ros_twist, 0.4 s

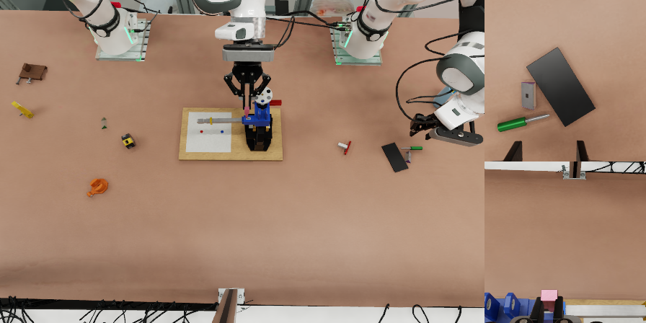R 436 36 265, 66 0 -75, 2 -100 1, 13. L 463 623 133, 0 -1 -100, -25 -97 1, 50. Camera 840 27 936, -32 0 -95, -1 100 0

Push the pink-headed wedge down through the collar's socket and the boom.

right_twist: {linear: {x: -0.001, y: 0.000, z: -0.003}, angular: {x: 0.00, y: 0.00, z: 0.00}}
right_gripper: {position: 0.000}
left_twist: {linear: {x: 0.000, y: 0.000, z: 0.000}, angular: {x: 0.00, y: 0.00, z: 0.00}}
left_gripper: {position: 0.050}
